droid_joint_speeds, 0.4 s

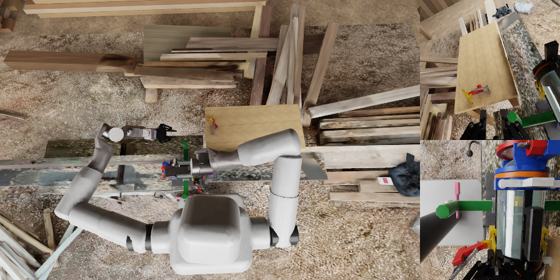R joints 117 5 -116 -112 115 50 -6, 245 70 234, 0 17 -99, 100 0 0, 4. L joints -70 69 78 -91 -45 -15 -61, 438 162 322, 9 -87 -48, -93 10 -36, 20. Camera 55 -8 1349, 32 0 -95, -3 -100 -1

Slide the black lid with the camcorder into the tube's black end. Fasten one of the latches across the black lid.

[-0.02, -0.01, -0.01, 0.00, -0.01, -0.01, -0.01, 1.00, 0.00, 0.00, 0.00, 0.00, 0.00, 0.00, 0.00, 0.71]
